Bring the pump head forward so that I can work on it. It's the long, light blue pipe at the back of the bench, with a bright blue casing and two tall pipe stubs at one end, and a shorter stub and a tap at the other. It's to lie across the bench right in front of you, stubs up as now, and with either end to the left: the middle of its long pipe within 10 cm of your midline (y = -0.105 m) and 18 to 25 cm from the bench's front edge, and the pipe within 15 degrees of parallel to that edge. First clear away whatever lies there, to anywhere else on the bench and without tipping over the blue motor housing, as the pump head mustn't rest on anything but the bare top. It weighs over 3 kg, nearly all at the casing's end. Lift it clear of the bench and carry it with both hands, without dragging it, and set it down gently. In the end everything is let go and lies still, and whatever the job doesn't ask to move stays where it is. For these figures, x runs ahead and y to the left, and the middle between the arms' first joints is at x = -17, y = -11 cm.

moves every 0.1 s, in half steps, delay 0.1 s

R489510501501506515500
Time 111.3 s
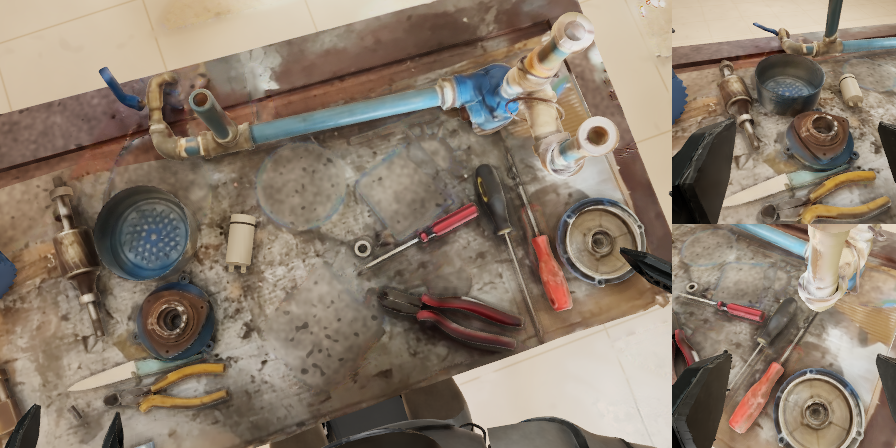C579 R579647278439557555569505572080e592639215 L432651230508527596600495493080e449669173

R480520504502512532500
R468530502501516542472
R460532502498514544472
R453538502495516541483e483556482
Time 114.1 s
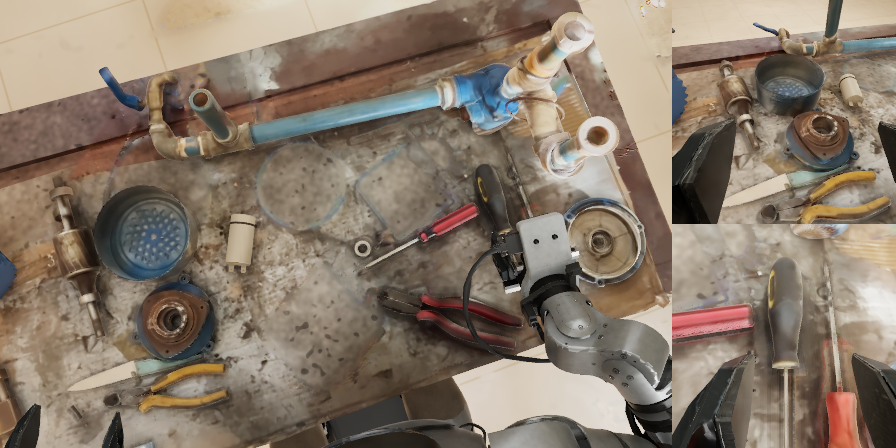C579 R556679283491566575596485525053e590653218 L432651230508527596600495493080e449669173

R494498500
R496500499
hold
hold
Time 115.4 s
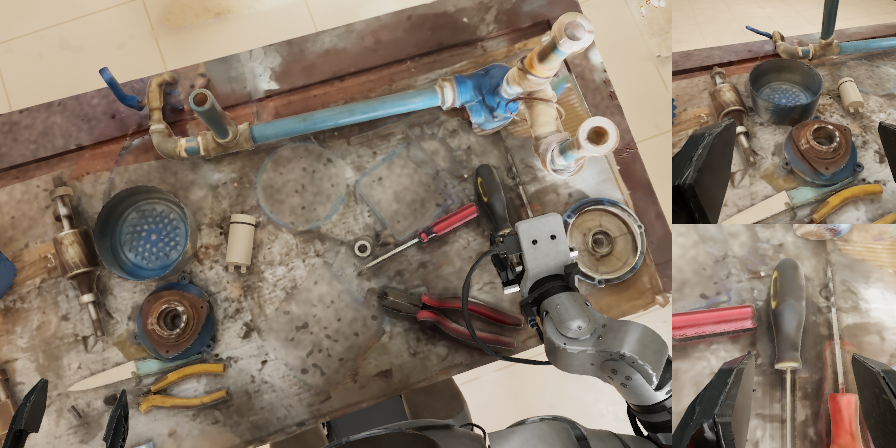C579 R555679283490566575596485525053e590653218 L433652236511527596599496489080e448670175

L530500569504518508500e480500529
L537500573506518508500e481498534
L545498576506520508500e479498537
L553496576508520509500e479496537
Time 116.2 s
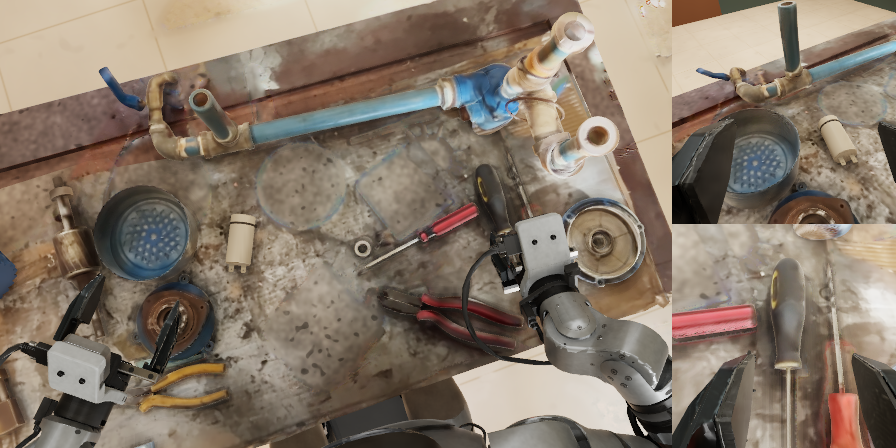C579 R555679283490566575596485525053e590653218 L447652263529521593595507469080e441669189

L577496561504514501500e482484543
L576498552503510499500e485482541
L576504546501508498500e485482539
L569510539499504497500e488480538
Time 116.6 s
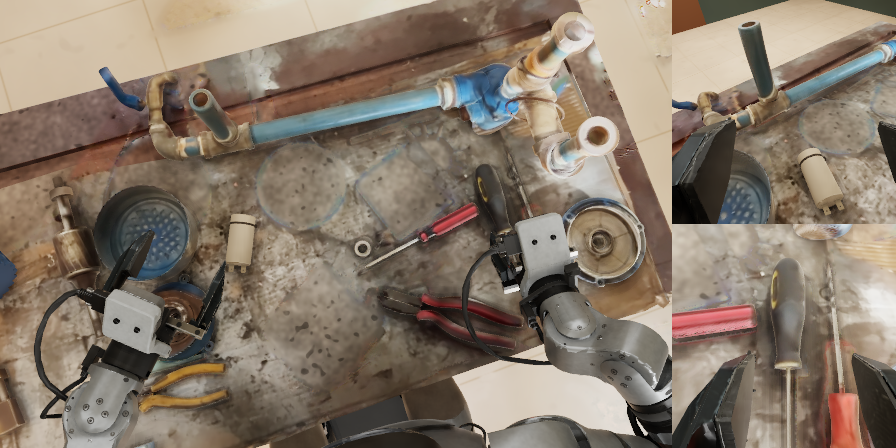C579 R555679283490566575596485525053e590653218 L460652273535520592593509463080e437666196

L567514534494504498500e488478538
L558520527492500499500e488476536
L550528522487496500500e489474534
L539534517485492501500e490474530
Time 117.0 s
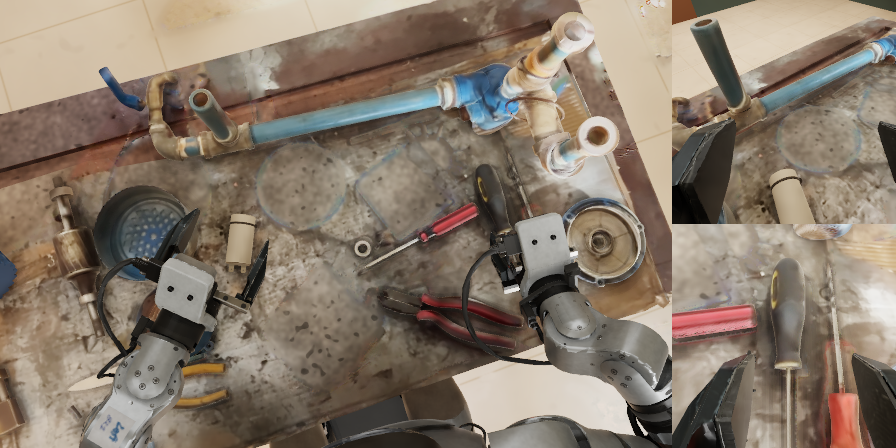C579 R555679283490566575596485525053e590653218 L469655279536523590592508462080e436663202

L528536511484488503500e493474529
L517540507484484505500e494476525
L508542502481482506500e494476523
L501542498482480509500e493474521
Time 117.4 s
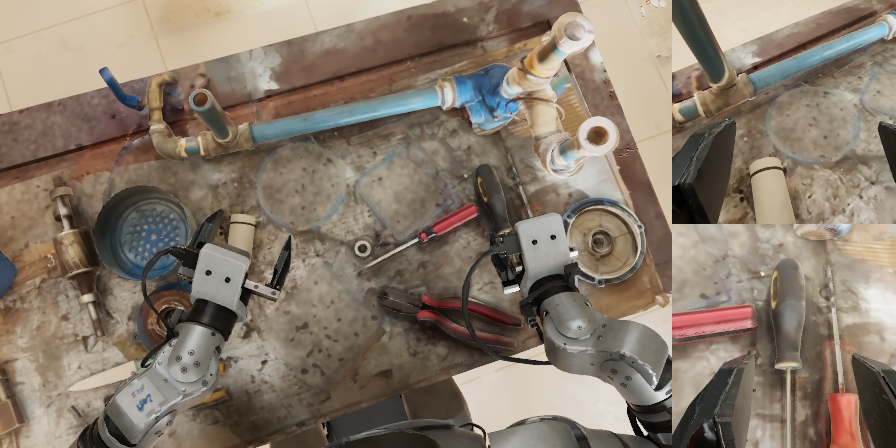C579 R555679283490566575596485525053e590653218 L475664281527536589595507468080e434659208

L491542495480478510500e494476517
L483540493482478511500e495478515
L480536489484480512500e496480513
L476532490486480512500e497480510
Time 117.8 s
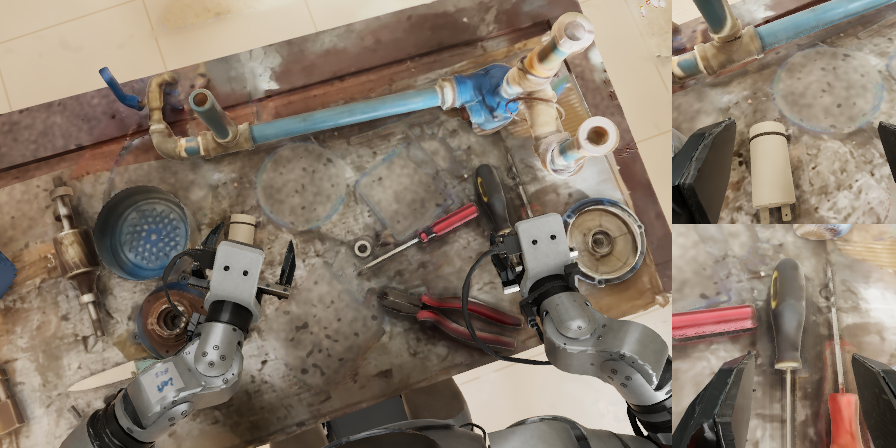C579 R555679283490566575596485525053e590653218 L474671280515547587597510478080e433655210

L476522490487482513500e497482510
L478518491490482511500e497484510
L477510493492484510500e498486506
L482504496496488507500e499490504
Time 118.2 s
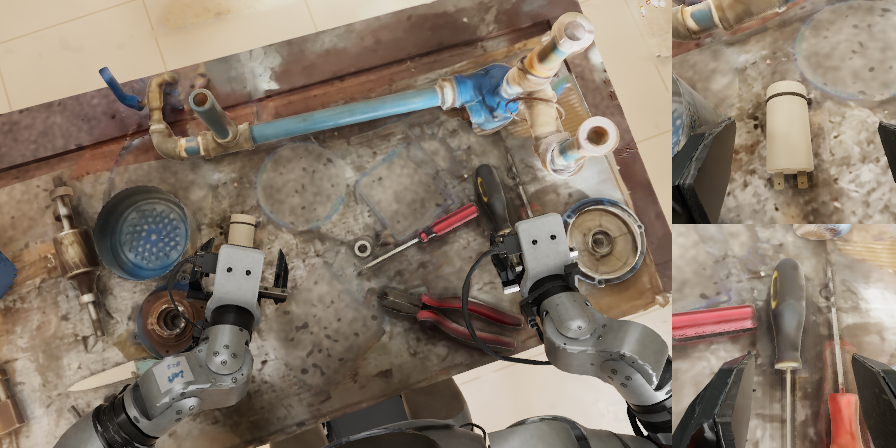C579 R555679283490566575596485525053e590653218 L469679277500558582598517488080e433652212

L490496499499494504500e499492502
L494490504e499494502
L498484508506498500500
L498482508506498500500
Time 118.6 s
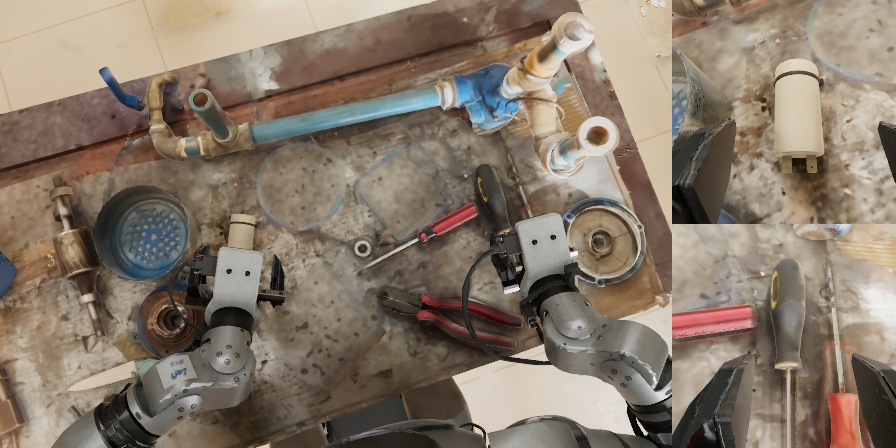C579 R555679283490566575596485525053e590653218 L467681275496561579598519491080e433651212

L498482508508500501500
L499482508506500500500
L502484507506500500500
L500488506
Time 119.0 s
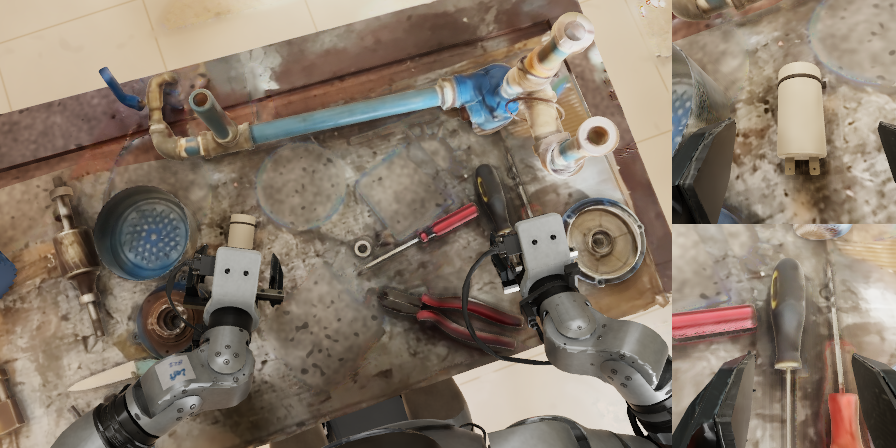C579 R555679283490566575596485525053e590653218 L467680276495560580598519492080e433651212

L501496503
hold
hold
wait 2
R497510503500500500494 L500510506500500500479
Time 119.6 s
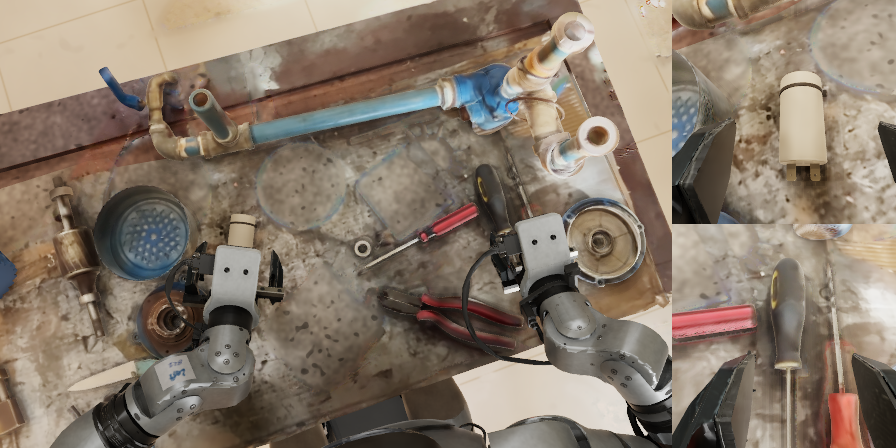C579 R555679283490566575596485525053e590653218 L467679276495558581598519492080e433651213

R495522509500500500494 L500520513500500500479
R496530513 L497530516500498500488
R499534515 L494534517
R500532513 L493532517
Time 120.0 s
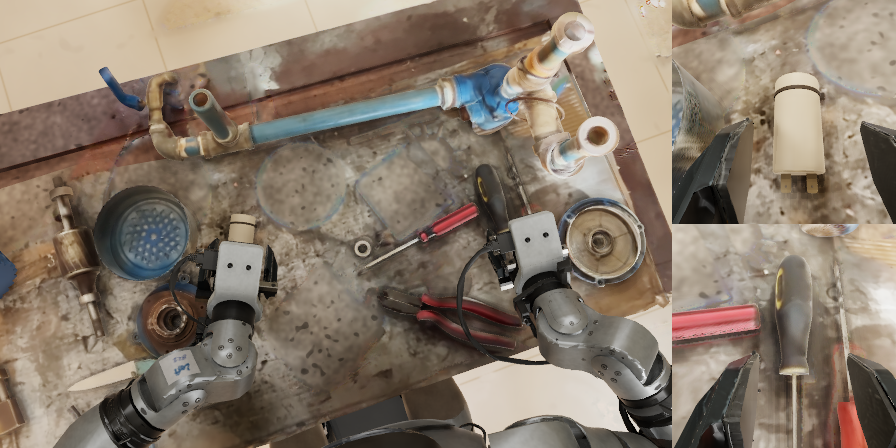C579 R554681284490565575595485526048e589655219 L468681278496558581598518492060e433653213

R498530512 L494528517
R496528511 L496526513
R497520510 L496522511
R499516508 L496520507
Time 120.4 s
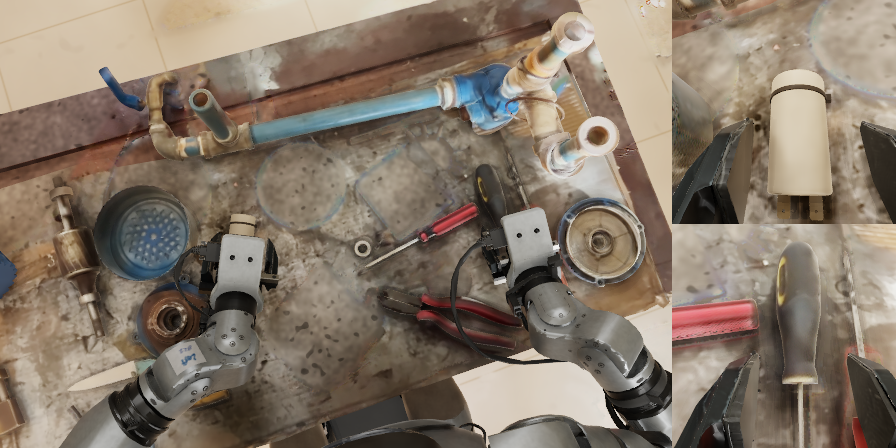C579 R554687286490566575595485526048e587658220 L467686281495558581598518493060e435656214

R501508504500502500460 L497512503497500501460
R499504504502502501460 L497506501497500501460
R497500501501502503466 L498504499497500501460
R497500501501502503479e502496501 L501504498497500501468
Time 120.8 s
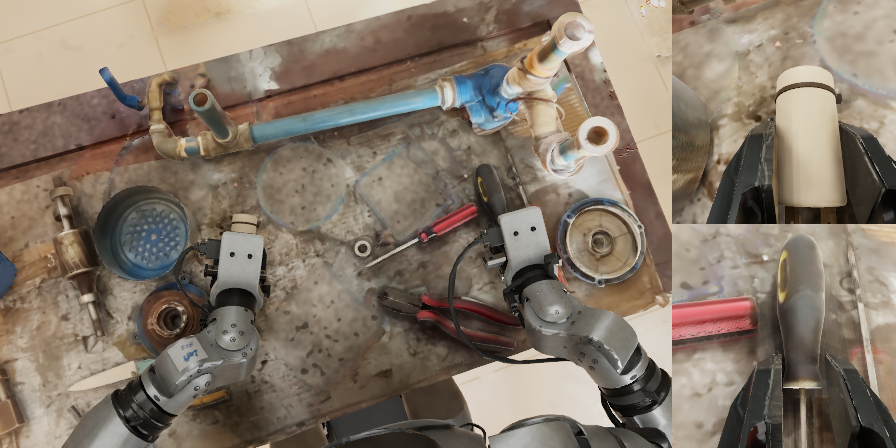C579 R554689287491566575596485525023e587660220 L467688282495558581598519493033e435657214

R497500501500500500479 L501504498497500501468
R497500501500500500479 L501504498498500499468
R500464500 L501468498
R500430500 L501432498
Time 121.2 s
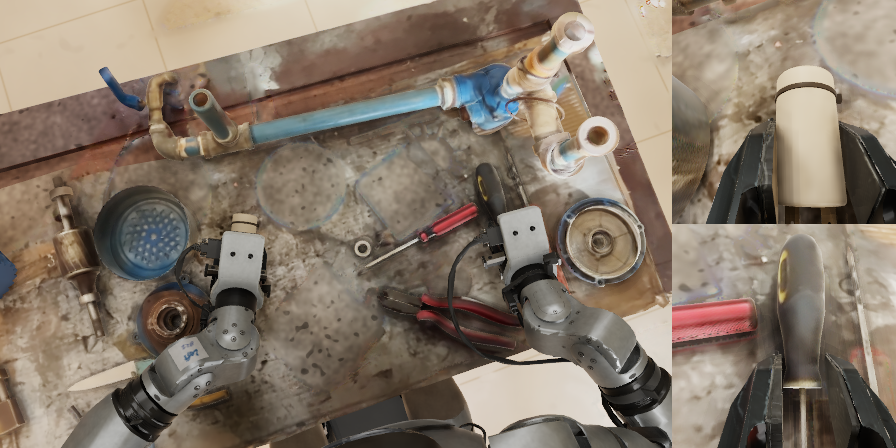C579 R554688287492566575596484525023e587658221 L467688282495558581598519493033e435656215

R496436501 L498438499
R492466499 L501472496
R496490499 L499496496
R499494502 L496496501
